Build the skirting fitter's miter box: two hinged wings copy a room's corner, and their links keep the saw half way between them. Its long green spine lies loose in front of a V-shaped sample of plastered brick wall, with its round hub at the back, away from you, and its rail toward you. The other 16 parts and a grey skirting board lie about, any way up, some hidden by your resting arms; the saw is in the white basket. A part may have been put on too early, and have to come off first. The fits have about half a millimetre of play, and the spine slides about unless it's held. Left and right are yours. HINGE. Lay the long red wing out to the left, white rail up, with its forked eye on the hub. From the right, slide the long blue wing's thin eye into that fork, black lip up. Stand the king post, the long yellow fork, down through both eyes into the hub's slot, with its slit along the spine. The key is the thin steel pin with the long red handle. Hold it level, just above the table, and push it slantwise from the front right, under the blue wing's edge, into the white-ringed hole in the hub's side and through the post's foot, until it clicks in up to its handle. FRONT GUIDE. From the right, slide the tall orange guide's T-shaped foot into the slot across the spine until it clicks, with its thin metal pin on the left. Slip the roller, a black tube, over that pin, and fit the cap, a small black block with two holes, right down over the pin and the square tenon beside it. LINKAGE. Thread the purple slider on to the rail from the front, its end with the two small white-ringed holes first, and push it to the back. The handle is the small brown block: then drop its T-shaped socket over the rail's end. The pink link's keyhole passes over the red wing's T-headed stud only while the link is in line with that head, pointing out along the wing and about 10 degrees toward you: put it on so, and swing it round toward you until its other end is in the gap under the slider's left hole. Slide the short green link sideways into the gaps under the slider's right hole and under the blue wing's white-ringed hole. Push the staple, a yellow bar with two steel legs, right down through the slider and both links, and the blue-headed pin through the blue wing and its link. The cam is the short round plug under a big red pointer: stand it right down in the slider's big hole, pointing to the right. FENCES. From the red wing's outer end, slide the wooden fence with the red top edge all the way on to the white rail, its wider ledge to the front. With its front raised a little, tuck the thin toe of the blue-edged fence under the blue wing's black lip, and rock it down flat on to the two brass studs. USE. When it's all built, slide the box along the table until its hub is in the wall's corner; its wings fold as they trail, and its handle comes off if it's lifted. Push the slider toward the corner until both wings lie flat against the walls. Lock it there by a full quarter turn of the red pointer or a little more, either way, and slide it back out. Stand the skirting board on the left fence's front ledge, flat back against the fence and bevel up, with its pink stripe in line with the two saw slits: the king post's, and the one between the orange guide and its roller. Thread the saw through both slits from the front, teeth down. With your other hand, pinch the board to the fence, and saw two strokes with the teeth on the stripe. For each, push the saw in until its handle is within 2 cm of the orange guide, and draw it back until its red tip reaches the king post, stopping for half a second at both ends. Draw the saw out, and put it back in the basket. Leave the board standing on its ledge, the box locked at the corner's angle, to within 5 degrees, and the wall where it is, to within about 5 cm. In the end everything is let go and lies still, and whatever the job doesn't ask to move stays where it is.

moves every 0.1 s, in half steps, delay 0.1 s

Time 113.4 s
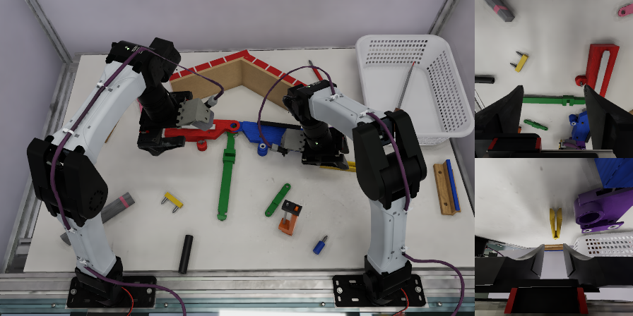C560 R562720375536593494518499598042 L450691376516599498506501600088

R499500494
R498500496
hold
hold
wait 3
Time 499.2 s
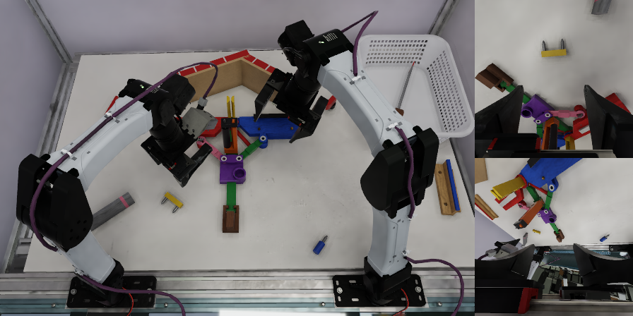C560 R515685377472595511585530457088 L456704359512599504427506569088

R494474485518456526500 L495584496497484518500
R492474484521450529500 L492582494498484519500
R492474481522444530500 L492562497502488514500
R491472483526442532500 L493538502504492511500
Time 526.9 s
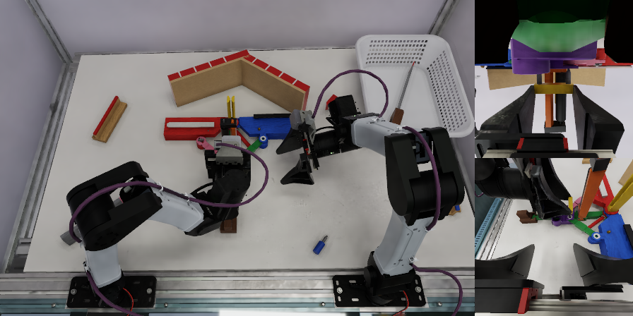C560 R518712369405528489493515599088 L489714380502518598400500502054

L499508502
L500508500
L500506500
L500504500
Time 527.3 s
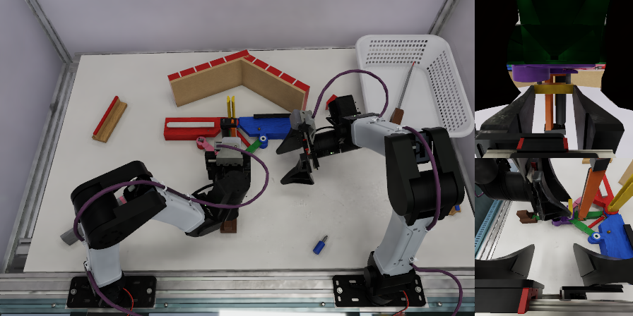C560 R518712369405528489493515599088 L489715380501518598400500501054

hold
hold
hold
L500506500
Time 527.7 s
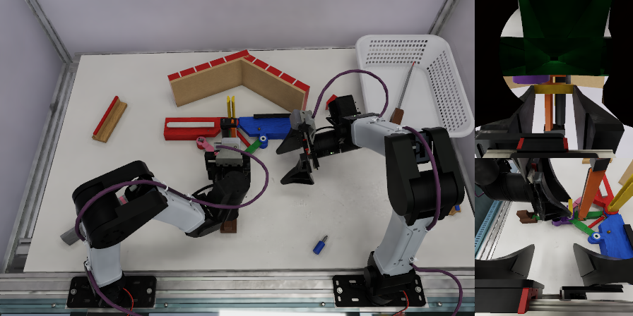C560 R518712369405528489493515599088 L489715380501518598400500501054

L500512500499502502490
L500516500
L503518500
L503514500
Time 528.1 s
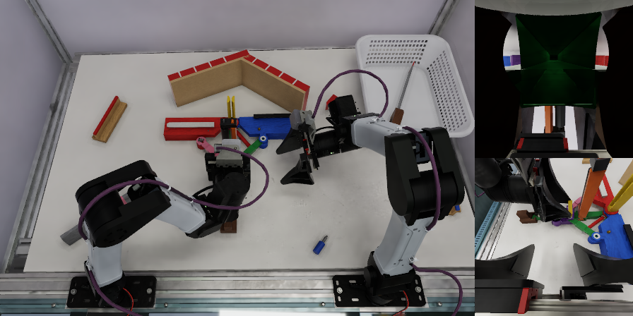C560 R518712369405528489493515599088 L489717380501518598400500501054

L501514498
L501510498497502500490
L501506498
L501506498
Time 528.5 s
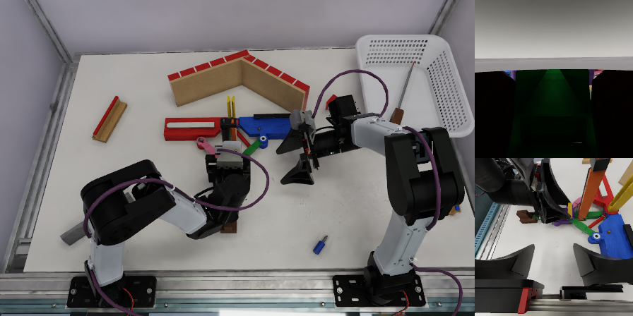C560 R518712369405528489493515599088 L489719379502518598400499502054

L502506497
L502506497
L502506497
L501506498
L501506498
L500506500
L500504500
L500504500
L501504498
L501504498
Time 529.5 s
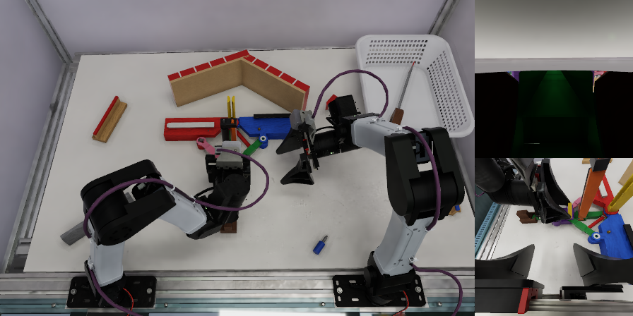C560 R518712369405528489493515599088 L489719379501518598400500501054

L501504498
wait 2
L502504501
L503504502498498503490
L504504501
L508502503498496503490
L505502504
L505502506499494502490
L504502505
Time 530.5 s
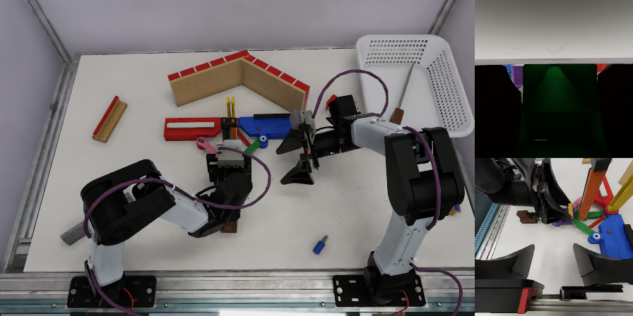C560 R518712369405528490493515599088 L489719380500519598400500500054

L505502504
L505502504
L505502504
L505502504
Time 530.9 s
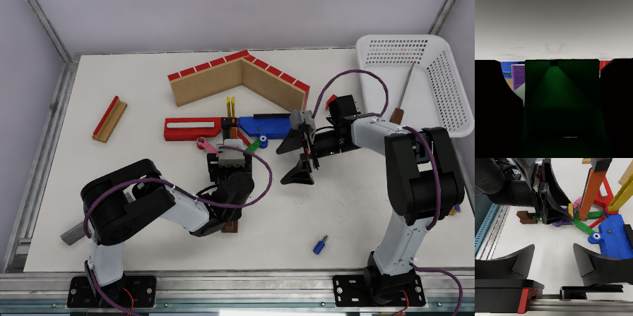C560 R518712369405528490493515599088 L489719380499520598400499499054

L503502502
L503502502
hold
hold
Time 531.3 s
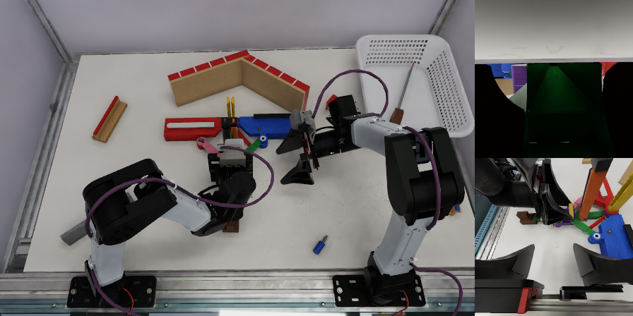C560 R518712369405528490493515599088 L490719380498519598400499498054

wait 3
L502502501500500500490
L503500502
L503502502500498500490
L503502502
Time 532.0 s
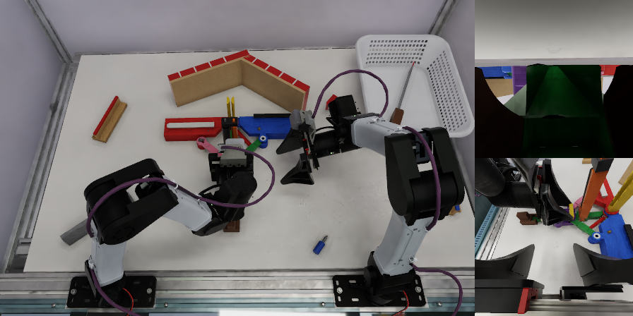C560 R518712369405528490493515599088 L490719381497519598400499497054

hold
hold
hold
hold
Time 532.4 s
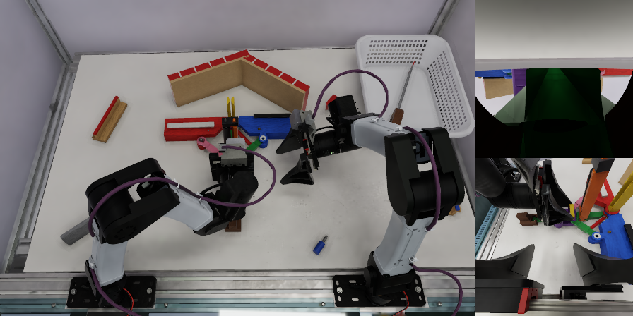C560 R518712369405528490493515599088 L490719381496519598400500496054

L500502500499498502531
L500500500499498502531
L500500500499500502529
L497488500
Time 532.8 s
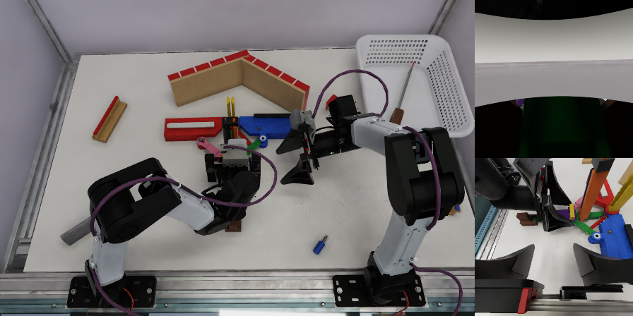C560 R518712369405528490493515599088 L490722380497522598400497498082

L501472506509496492500
L501470506509496492500
L501470506509496492500
R500470500498500499460 L499472504508496493500
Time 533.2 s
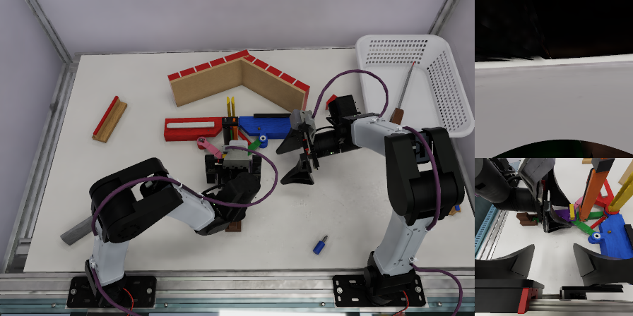C560 R518712369405528490493515599088 L490723380498523597400496499084

R499440502498500499460 L499474504508496493500
R499434502501500498460 L498478503505496496500
R499414502506500499474 L499484502
R502410494501500498480 L500492500
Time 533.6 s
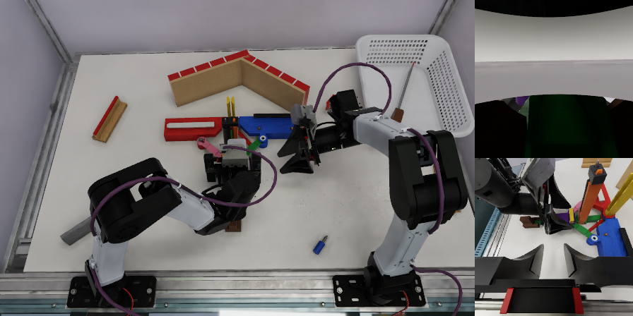C560 R518707369405528489493515599045 L491721381497520598400499497084

R503406490498500499491 L500500500
R501404483502500497500
R496406472505498494500
R494406465509498492500
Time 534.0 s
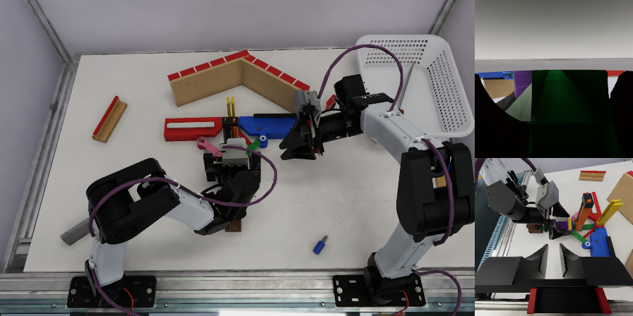C560 R518692368405528490493511599025 L490719381496519598400499496084

R487408462514496488500
R482414458520498487500
R483420457521498486500
R483424457525500487500
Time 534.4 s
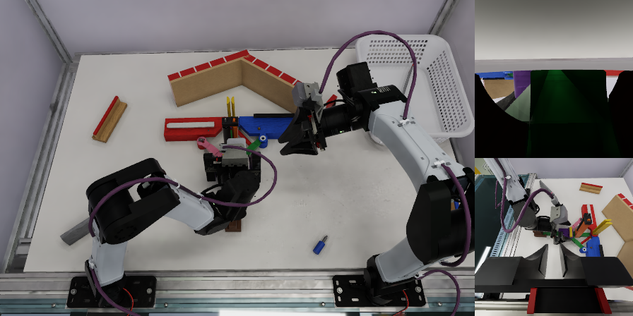C560 R516678362406531491491502600025 L490719381496519598400499496084

R482422461530502488500
R484432468531504489500
R485430471533506493500
R484426475538510497500 L500504500
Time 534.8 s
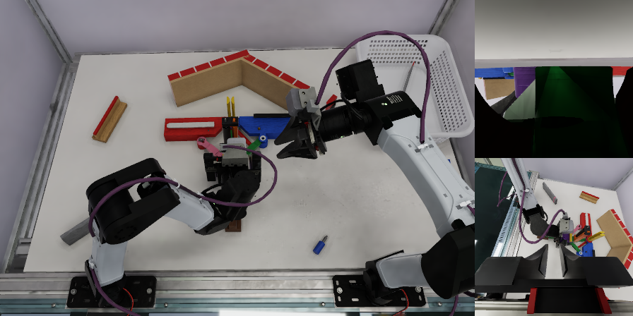C560 R513666353407536493488488599025 L491719381496519598400499496084

R486430482537510498500 L498504499
R486428476540512501500 L498504499
R486428472540514501500
R487434475539514502500
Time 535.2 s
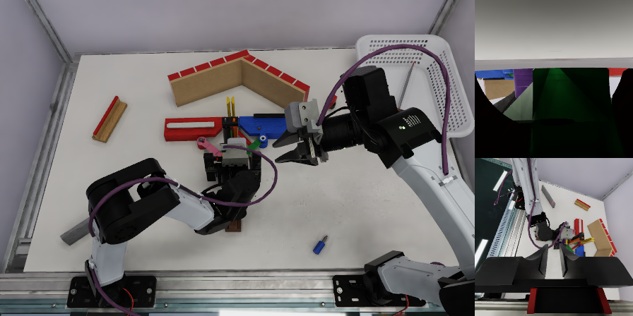C560 R511658346407537498488475596025 L490719381496519598400499496084

R490472470533516493500
R494512472528518484500
R493538482520518477500
R498568496513518470500
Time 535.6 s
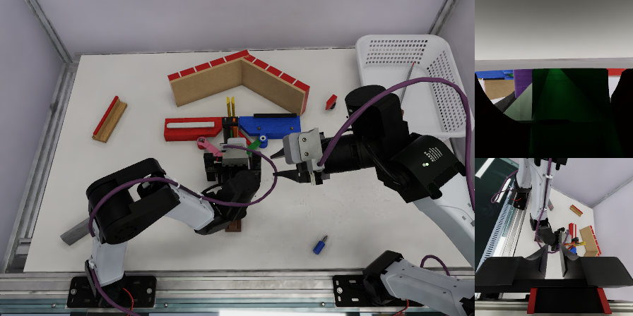C560 R509652333408539505486457589025 L490719381496519598400499496084

R503584512510518465500
R507590513505516464500
R514596508505512458500
R518594506507508458500
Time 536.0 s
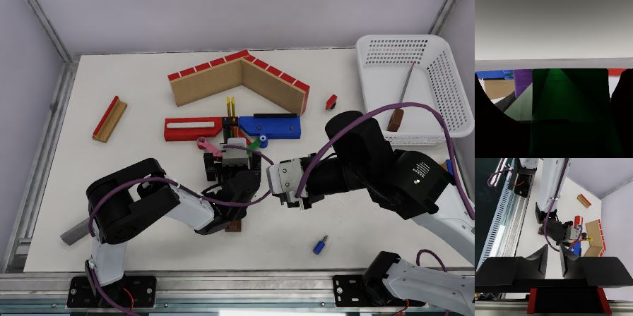C560 R510663330415552508482457589025 L490719381496519598400499496084

R515584507508506461500
R521590506507502458500
R525592504507500455500
R521578506508498461500
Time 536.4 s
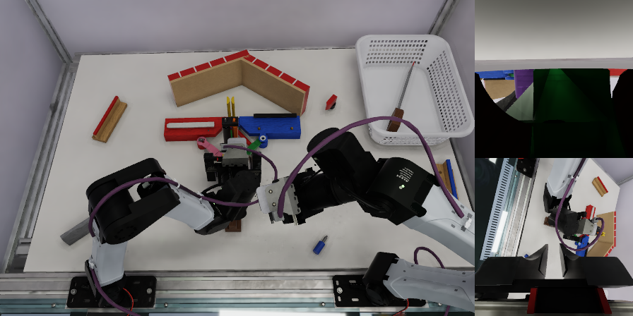C560 R512674327426566507474461588025 L491719381496520598400499496084

R527582501509496459500
R531584499511492456500
R527568501511494463500
R533570500512492459500
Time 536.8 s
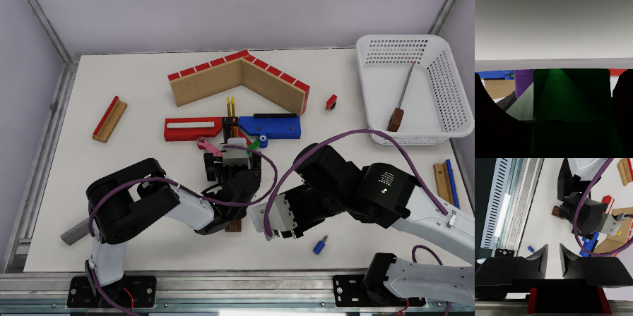C560 R516684325437577506465465587025 L491719381496520598400499496084

R540572501514490455500
R549580495515486448500
R558584494516482444500
R561576499517482445500
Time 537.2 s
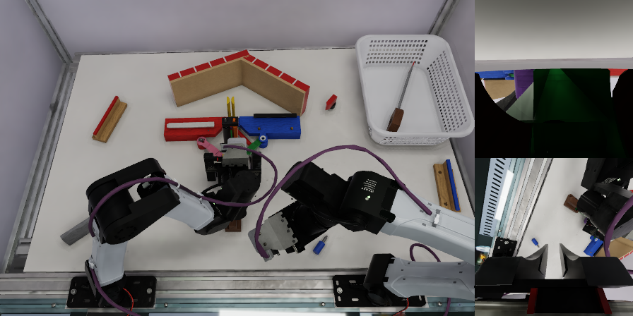C560 R521694322452587504453470583025 L491719381496520598400499496084

R563570501519480446500
R566564503519478446500
R566560503522476446500
R568558507522474446500 L499494494
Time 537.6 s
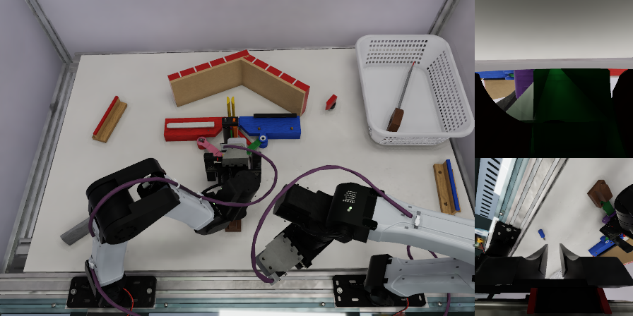C560 R530705319476597504437481575025 L491719381496520598400499496084

R568556507522472446500 L500486490
R553566510519478456500 L499474484
R537576511517484468500 L497460480
R520558513513490480500 L493442479
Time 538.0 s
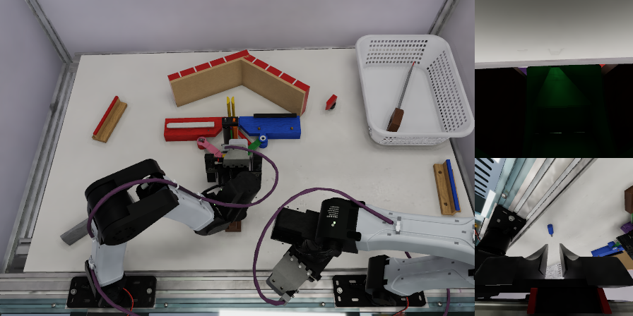C560 R539714317497600508425492566025 L491719380497520598400497498084

R502532517513494493500 L487432480
R488508519513496500500 L476422479502494497500
R492504517511496499500 L468418476501494498500
R496504515511496496500 L470434480500494500500
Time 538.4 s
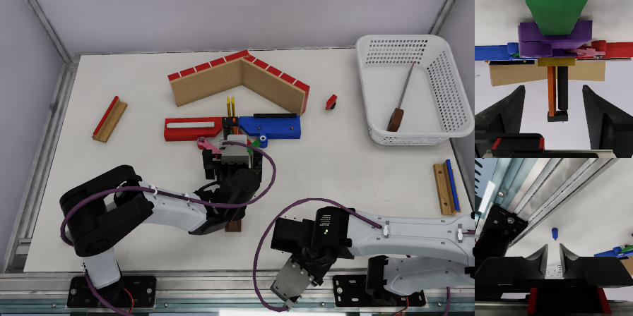C560 R540720317500600509423494564025 L491708377499519598400499499084

R500504513509498495500 L464442477499494502500
R501504511508498496500 L464454477498494503500
R502502507505498496500 L466458479498494503500
R502502504 L469458481499494502500
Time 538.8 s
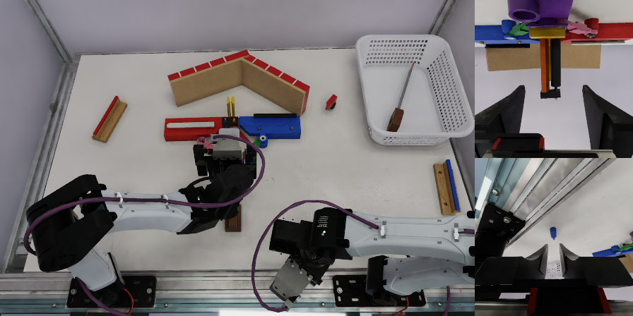C560 R540720318502599513423493563025 L488698374499519598400499499084

L471466485500494500500
L474472488500494500500
L477476490500494500500
L480478490501494498500
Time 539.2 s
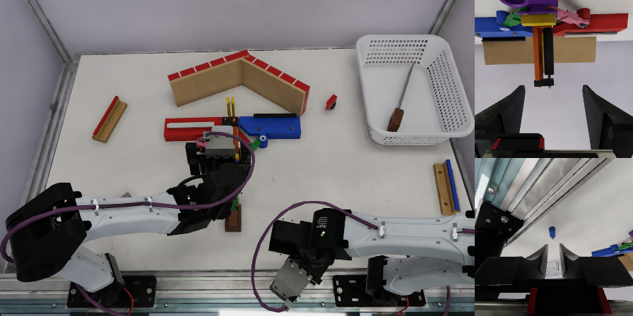C560 R540720319502599514422493562025 L484693371499520598400498499084

L482478491501494498500
L483478492501494498500
L482476494502494497500
L484478495501494496500
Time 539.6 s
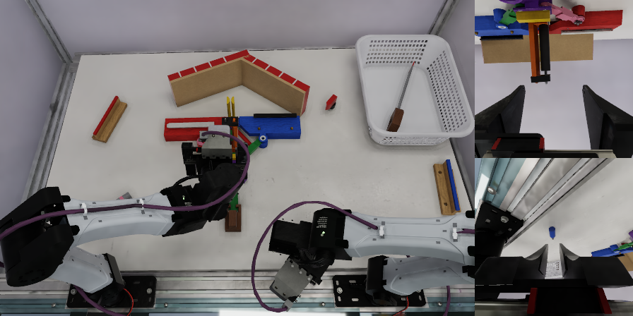C560 R540720319502599514422493562025 L483691370499520598400497499084

L490482497501494496500
L491486498502494497500
L494488501504494495500
L497486500504494495500
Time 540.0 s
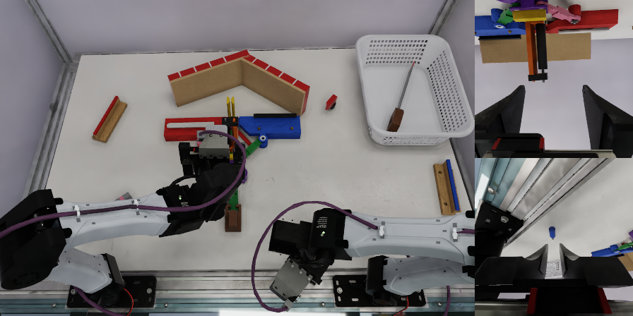C560 R540720319502599514422493562025 L481690369499521598400496499084

L496486502504494495500
L497486500504494495500
L499488502502496494500
L502488501
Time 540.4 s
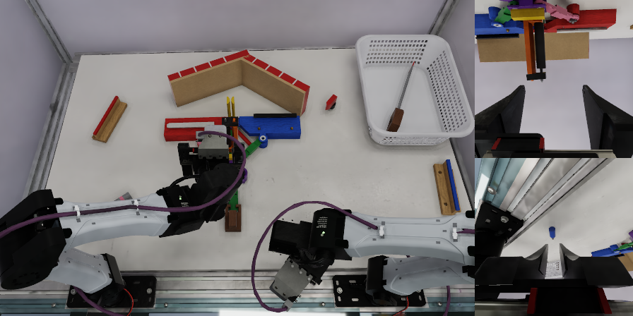C560 R540720319502599514422493562025 L481690369497520598400497497084

L503490502
L503490502
L503494502
hold
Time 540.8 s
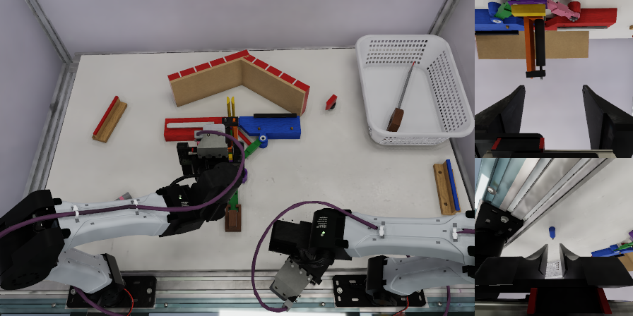C560 R540720319502599514422493562025 L481689369496520598400499496084

hold
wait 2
R496516502501498496500
R490528503501496493500
R486536505502494491500
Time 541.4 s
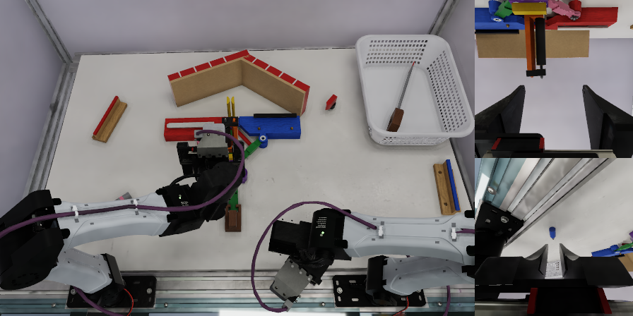C560 R540721319504599514422494562025 L481688369496519598400499496084

R484524505
R485518506
R491516505503500502500
R496518505
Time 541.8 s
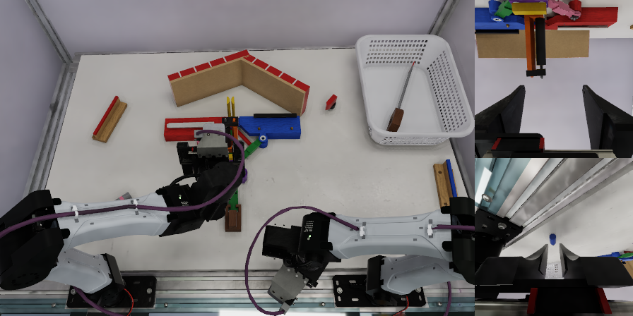C560 R540726319507599513421498561025 L481688369496519598400499496084

R496512505
R496512505
R496512505504500501500
R498512503
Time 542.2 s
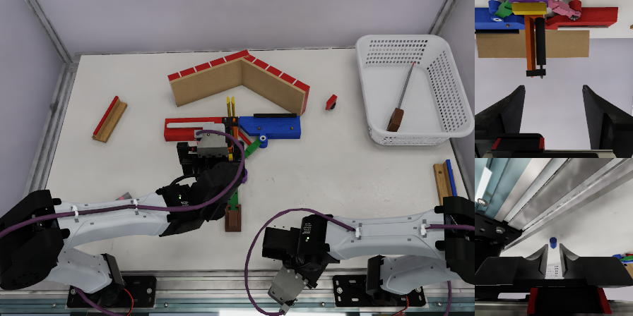C560 R540728319508599513421499561025 L481688369496519598400499496084

R499510504
R499506504503500500500
R501504506
R498502506
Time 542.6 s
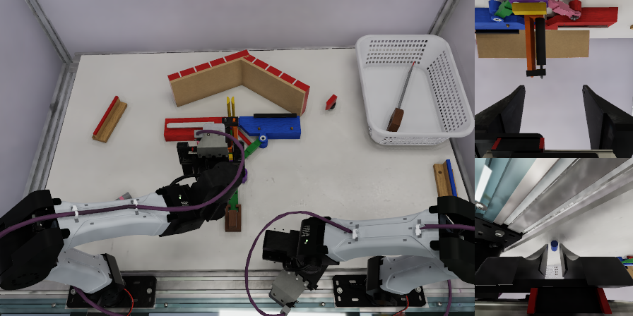C560 R540730318509599513420500560025 L481688369496520598400499496084

R498500506
R498498506
R499498504
R498498506
R499498504
R499498504
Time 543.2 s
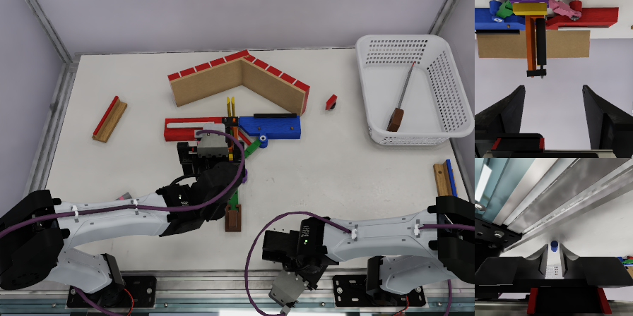C560 R540730319509599513420500560025 L481688369497520598400499497084

hold
R499500502500502500476
R499500502500502500476
R499500502500500500486
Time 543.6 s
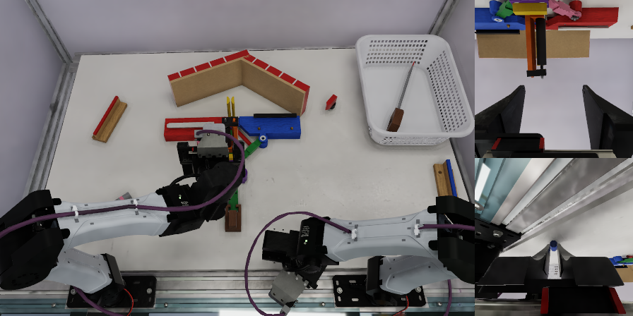C560 R540730319509599514420499560015 L481688369497520598400499497084

R498500499500500500486
R498500499500500500486
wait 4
R498484499 L477490517494500505500
R498468499 L454482533487502510500
R498464499 L450480535487502510500
R497452508500504503490 L433474534484502511500
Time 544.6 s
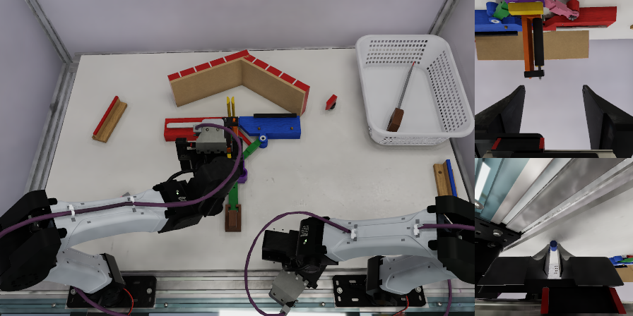C560 R540729319510598514420500560015 L479687372496523597400498497084

R496448515501506506490 L431478527480506513500
R497444520504506505490 L421480527475506516500
R499456517502504504490 L441488518480506513500
R493468519507508508490 L442492506479508511500
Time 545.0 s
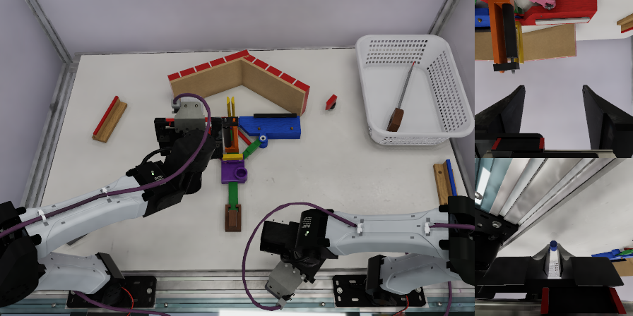C560 R539724321507599515422497563015 L468682378494529595400495495084

R483478525510514510490 L436498498476510512500
R472478534515520517490 L414490500474508510500
R471480528513516515490 L434486500482506507500
R464482533515520519490 L440484486482510504500
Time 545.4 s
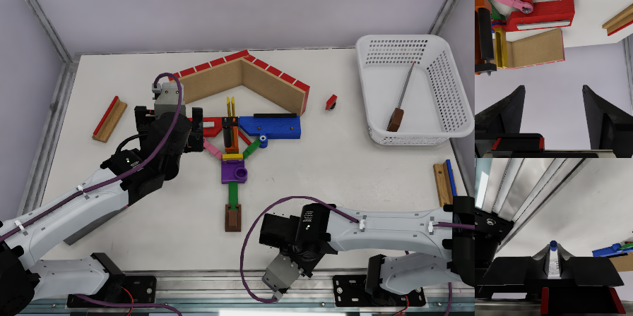C560 R538722324506598517426492567015 L457680379494539592400491497084

R463484535514522521490 L442490478478512506500
R455482541517528523490 L420488473474510505500
R460482535514522521490 L439488478480508503500
R457482535516522522490 L446488466482510501500
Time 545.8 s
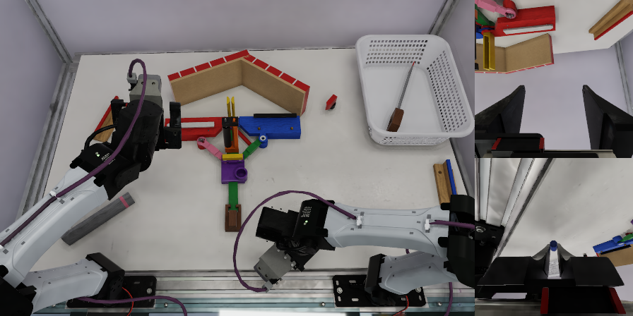C560 R535721327502598522433485573015 L446676378495547588400491499084

R458482538516524525490 L450496454480512500500
R454480543519526527490 L435492447477510497500
R449478549520530530490 L433482436479508494500
R448474551521532532490 L442482428481510493500
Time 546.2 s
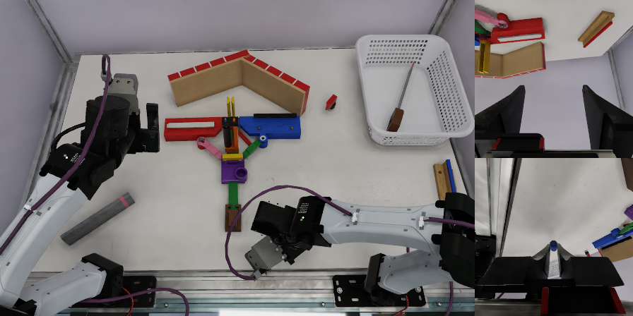C560 R531721331497596527442476578015 L436674372497554584400492501084

R450474552521530532490 L456490426479512494500
R446472557523534536490 L464496419479514491500
R442472562523538538490 L471498417477514490500
R440468568525542542490 L486502436483512492500
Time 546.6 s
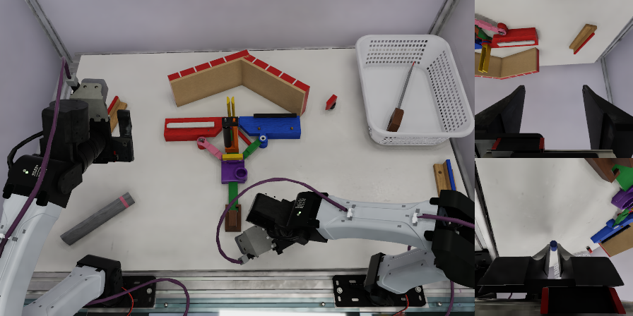C560 R527721336492594534454466582015 L428669363499559581400496502084

R438464571526544545490 L501506460488512496500
R439460572527544546490 L509512482492510497500
R440458575528544549490 L506510495494506498500
R441458576528544549490 L503506500
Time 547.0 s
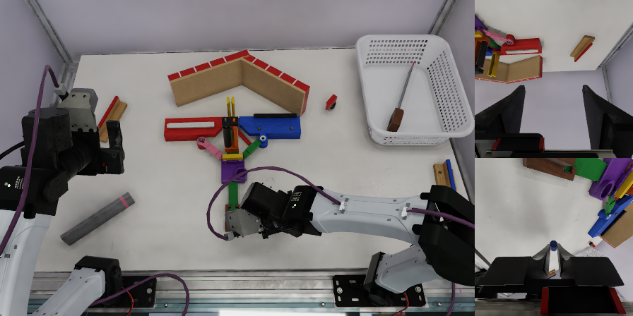C560 R521719345486588545479453586015 L426669355504564577400500506084

R443456577528544549490 L500504503
R444452578529544550490 L500504503
R444448578528544552490 L499502504
R449446579530544553490
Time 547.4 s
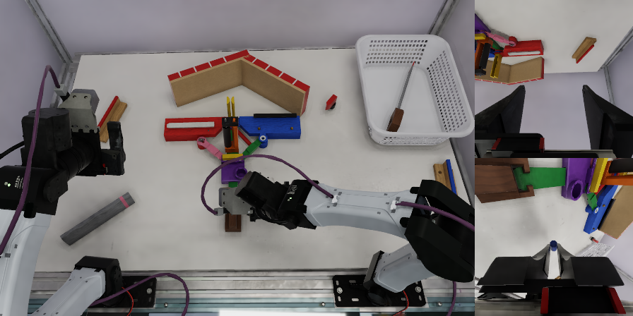C560 R517718352482582554501445583015 L426669355506564576400500507084

R452442579528544555490
R453442580528544555490
R454440579528544555490
R456436580530544556490
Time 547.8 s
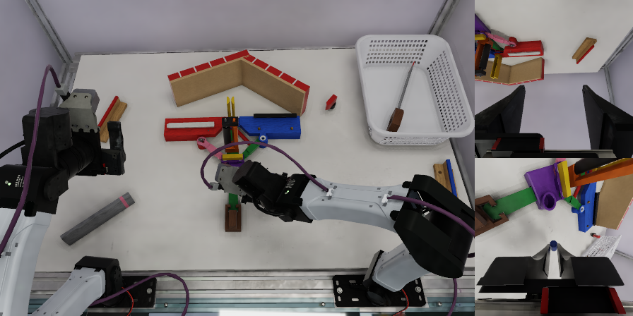C560 R513716360480573565526440576015 L426670355506565576400500507084

R460436578530542556490
R464434579530542559490
R466432580530542559490
R469428580532542560490
